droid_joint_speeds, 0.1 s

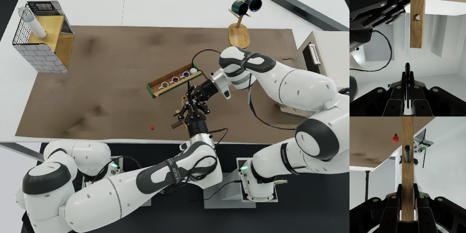R joints 19 -14 8 -148 72 104 48, 244 -23 190, -45 79 -41, -87 -49 1, 19. L joints -6 -39 -85 -129 53 104 59, 212 -35 316, 98 21 0, -21 98 -3, 7. Camera -203 21 1079, 40 0 -92, 1 -100 0

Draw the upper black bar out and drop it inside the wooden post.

[0.00, 0.00, 0.00, 0.00, 0.00, 0.00, 0.00, 1.00, 0.15, -0.27, -0.10, -0.16, 0.27, 0.07, -0.19, 1.00]
